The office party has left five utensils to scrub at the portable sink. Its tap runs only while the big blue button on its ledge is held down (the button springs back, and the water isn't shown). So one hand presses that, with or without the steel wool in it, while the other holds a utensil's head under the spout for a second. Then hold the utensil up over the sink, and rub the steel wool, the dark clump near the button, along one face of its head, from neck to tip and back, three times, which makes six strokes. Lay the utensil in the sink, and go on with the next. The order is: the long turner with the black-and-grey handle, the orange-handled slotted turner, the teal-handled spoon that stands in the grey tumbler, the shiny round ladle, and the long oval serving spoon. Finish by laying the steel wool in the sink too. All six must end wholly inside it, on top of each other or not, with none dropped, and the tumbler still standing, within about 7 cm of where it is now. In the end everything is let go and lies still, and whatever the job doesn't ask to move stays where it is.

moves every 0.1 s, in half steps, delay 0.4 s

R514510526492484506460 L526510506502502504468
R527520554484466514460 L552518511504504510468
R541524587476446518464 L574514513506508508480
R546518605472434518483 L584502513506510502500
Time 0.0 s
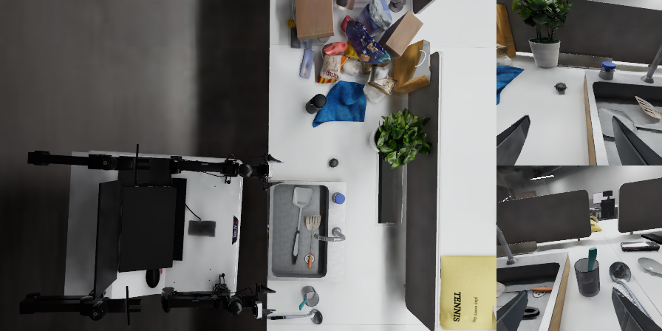C592 R538958086600500502502511401082 L548967232599511497498489401082

R550516613470430516494 L598498518508512502500
R550516613468428515500 L604504518510512504500
R548522613468428515500 L606512518510512508500
R546528611468428517500 L604520520510512512500
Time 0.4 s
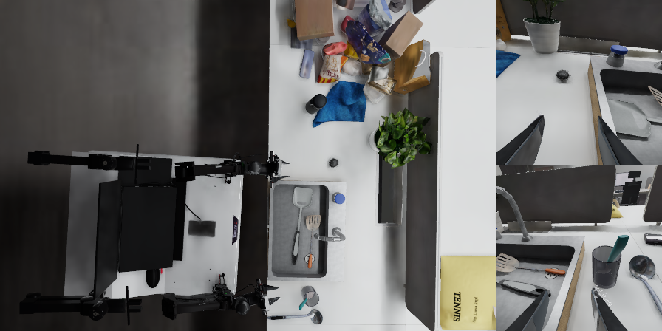C592 R544966099594518528528503404040 L558975235597524495497490401056

R542538611468428521500 L602526522510512514500
R542540609468428525500 L600534520510512516500
R538544607468428527500 L592536517510512518500
R532546605468428527500 L586534517510510518500
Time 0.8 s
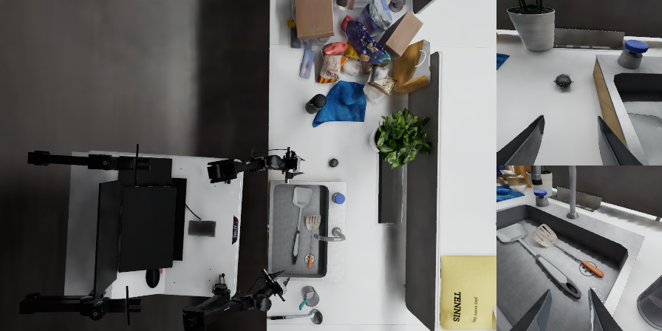C592 R554971119570538561568493427040 L578979239594532490491494401056

R521540590472436526500 L574530517508510516500
R513534574476446524500 L566530515506508516500
R497520540488468514500 L536518507504506510500
R486508514496484508500 L510508500
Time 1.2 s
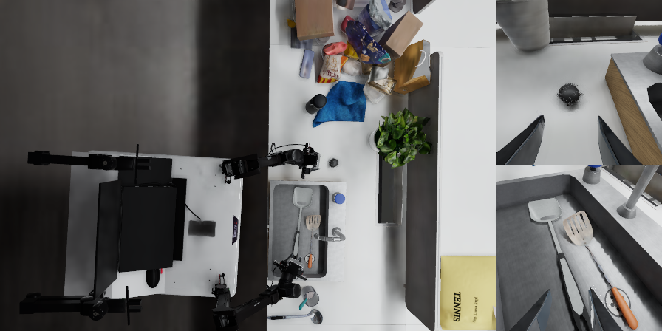C592 R565978139531561573593495464040 L597985243589542486486498401056

R488498502502494504500
R494494504
R494496504 L502496498
R494496504 L502496498
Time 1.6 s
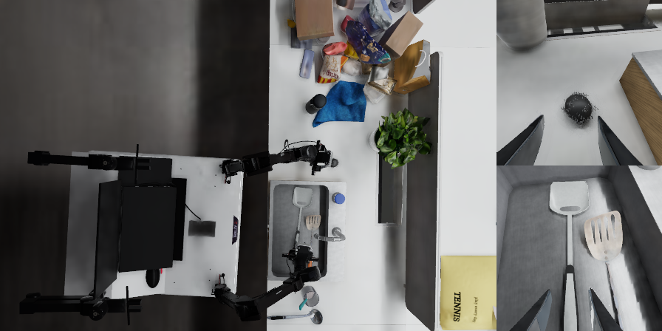C592 R567983148509571570599501487040 L605989246586549485483499401056

R494496504
R494494504
R496496502
R496498502
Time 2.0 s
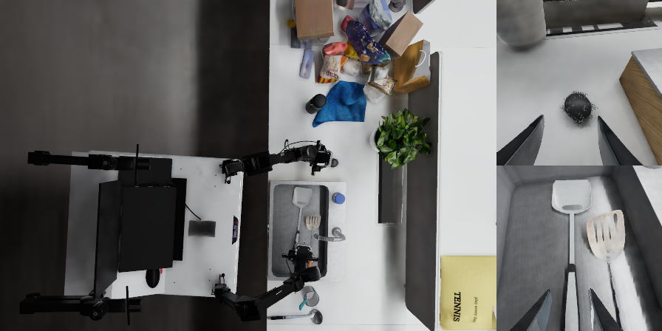C592 R567983148508571570599501487040 L605989245586549485483500402056

hold
hold
hold
hold
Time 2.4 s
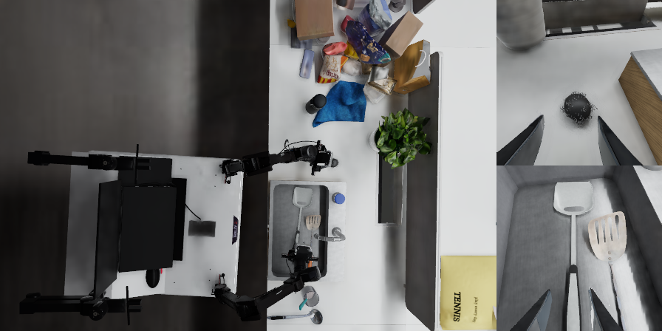C592 R567983148507570571599502488040 L605989245586549484482500402056

hold
R498520506 L512516496498500496510
R500542510 L524530492498500492510
R502568514 L534542487498500488506
R504580516 L542542485498500484500
R506570516 L540532491498498488500
R508556514 L534524495498498492500
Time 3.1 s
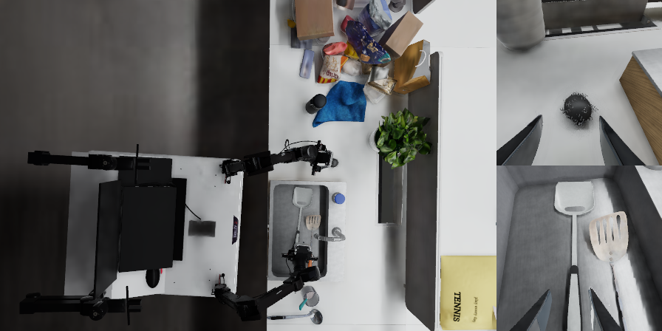C592 R566988149506570571599503489040 L608994245586548483481500402065

R510538510 L526514500500496494500
R508532506 L520516498
R506518502 L512508498
R502512498 L506500500
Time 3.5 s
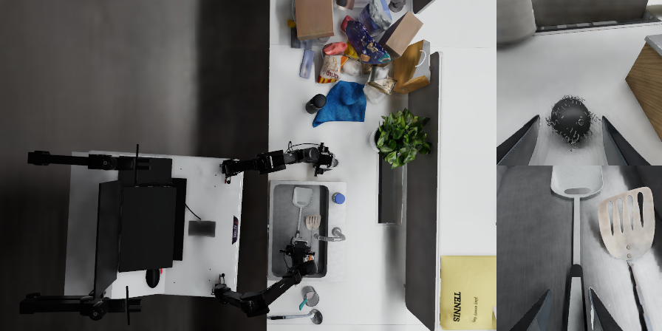C592 R566999152505569572599503489040 L614999242589543482480500402065

R500512494494504502500 L502496502
R500514494494504502500
R498514494494504502500
R498512494494504502500
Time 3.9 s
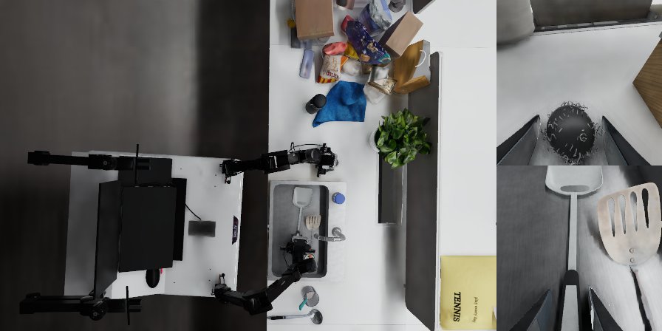C592 R567999153507568573599501490040 L616999242589542483481500402065

R498514494494504502500
R498514492494504502500
R498514492494504502500
R498514492494504504500
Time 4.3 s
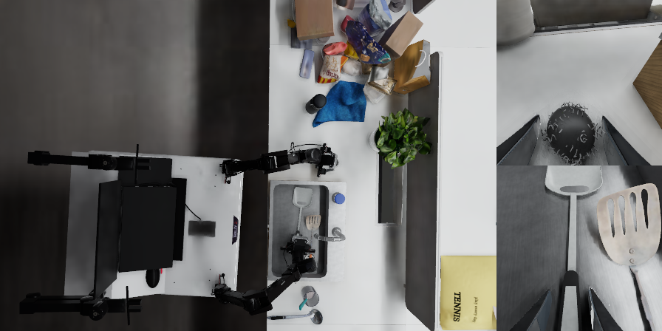C592 R567999154507568573599501489040 L616999242589542483481500402065

R498512492492504504500
R498512492492504504500
R498514492494504504500
R498514492494504504500
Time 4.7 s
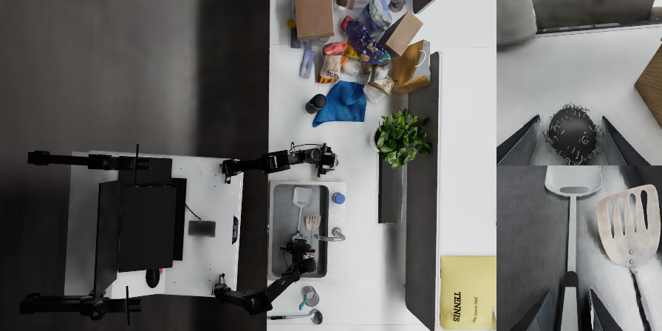C592 R567999154507568573599501489040 L616999242589542484482500402065

R498512492494504502500
R498512492494502502460 L500500500500500500460
R498514492494502504460 L500500500500500500460
R496512492494502504474 L500500500500500500460
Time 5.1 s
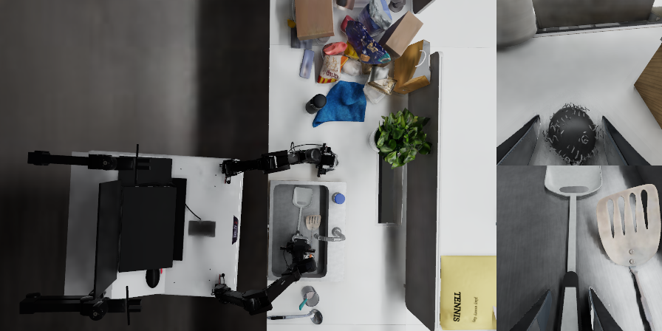C592 R567999154507568573599501489040 L616999242589542484482500402065

R496512492494504504481 L500500500500500500462
R496514492494504504481 L500500500500500500462
R498514492494502502481 L500500500500500500462
R496514492494502502490
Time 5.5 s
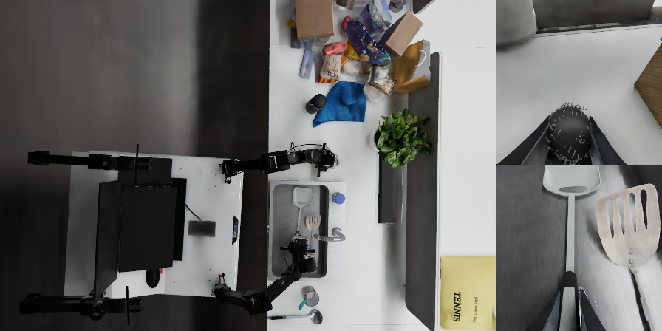C592 R567999154507568573599501489020 L616999242589542484482500402038

R496512492494502502490
R496484486494502502490
R496456480494502502490
R497416468494504502490 L500472498
R503386464 L500444498
R499386434500510496490 L500408498
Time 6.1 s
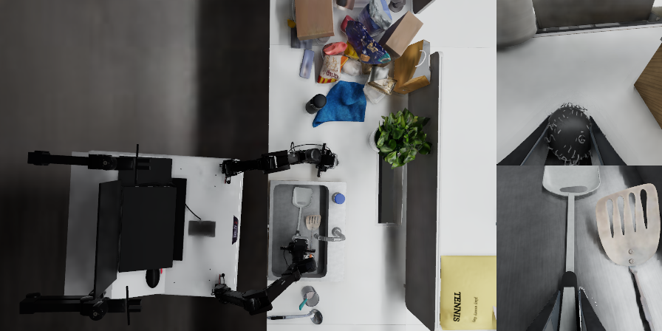C592 R566999153507569573599502489020 L616999242589542484482500402038

R489402408500516498490 L502392498
R486416386500522500490 L500386496
R484424380500524500490 L498390492
R486436396500522500490 L498400474500504506490
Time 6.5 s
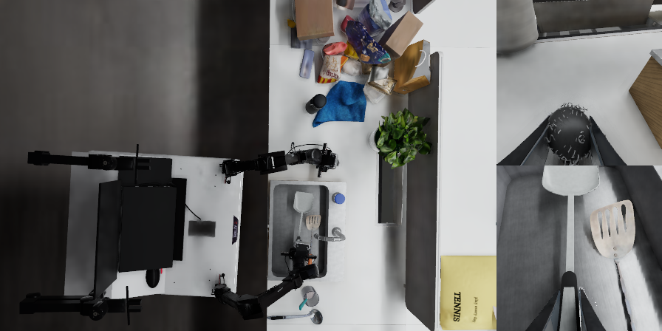C592 R566982143511571570599502483020 L616991242590541484482500402038

R485446412502518500490 L499408456500506506490
R491466456502508500490 L499440428500510508490
R496480488 L498466406500510508490
R500488506 L500494398502512508490
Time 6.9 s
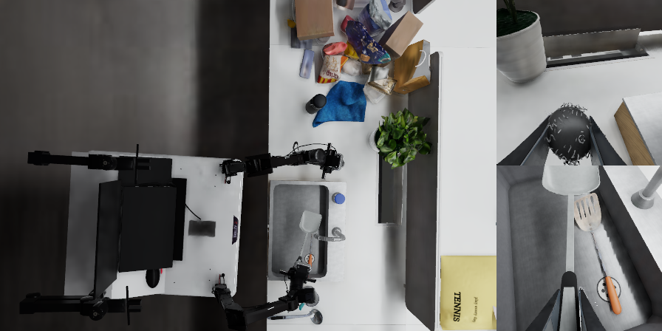C592 R564969121522572566594501467020 L617970239590541483481501402038

R500490504 L502504398502512506490
R502490504 L504508400502510504490
R502490504 L504518400502510506490
R502490504 L503516414500508506490
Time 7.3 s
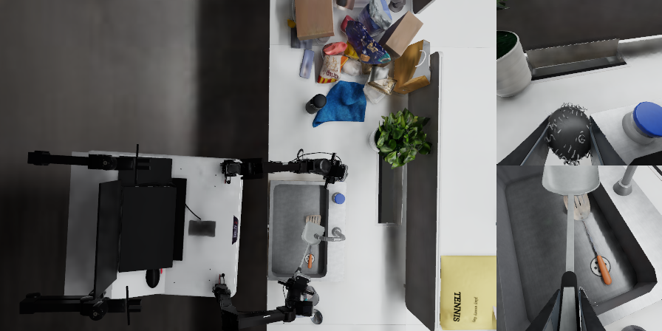C592 R564967117523572565594502465020 L617964223586545477474500403038

R502490504 L505510426500508504490
R502490504 L505504462
R502492502 L502500490
R500494502 L502498504
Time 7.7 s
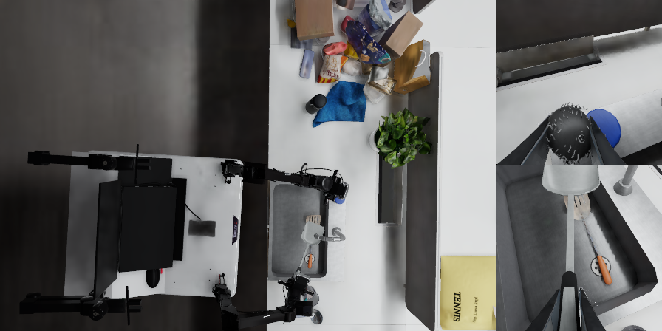C592 R564967117523572565594502465020 L617967202583548470465500406038

L502496504
L502496504
L502496502
L502496502
